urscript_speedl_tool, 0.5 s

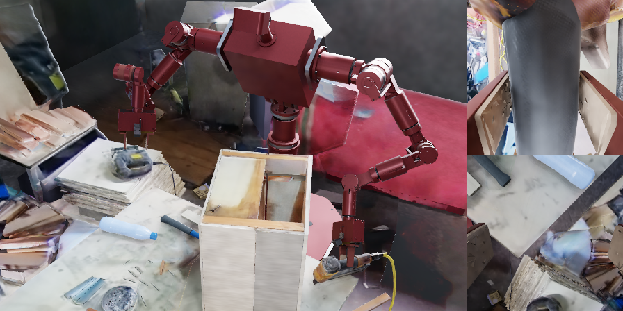R -381 1141 1734, -10 97 -23, -97 -15 -17, 74. L 384 1325 1287, -10 66 -74, -32 68 66, 40. Camera 1450, 0 56 83, 100 0 0

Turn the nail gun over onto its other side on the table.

speedl(in_tool([0.000, 0.000, 0.000, 0.00, 0.00, 0.00]), a=5) # right
rq_move(0) # right
speedl(in_tool([0.012, -0.009, -0.018, 0.37, 0.48, 0.42]), a=5) # left
rq_move(255) # left
